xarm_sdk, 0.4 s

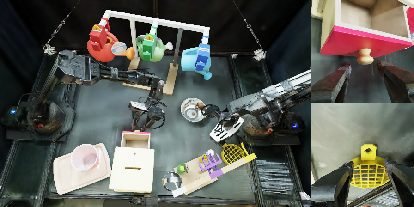R -87 -310 41, -20 -14 -97, 58 -81 0, 43. L -45 62 59, -70 37 -61, 2 86 51, 38. Camera -317 -1 840, 45 -1 -89, 2 -100 2
right.set_servo_cartesian([-87.0, -310.2, 41.2, -179.9, 14.5, 35.6])
right.set_gripper_position(593)
left.set_servo_cartesian([-44.7, 62.4, 58.8, 140.3, -37.7, -154.0])
left.set_gripper_position(521)

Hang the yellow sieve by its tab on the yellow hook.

right.set_servo_cartesian([-90.6, -314.1, 24.8, -180.3, 14.7, 35.8])
right.set_gripper_position(609)
left.set_servo_cartesian([-44.8, 62.1, 58.6, 140.3, -37.7, -154.1])
left.set_gripper_position(529)
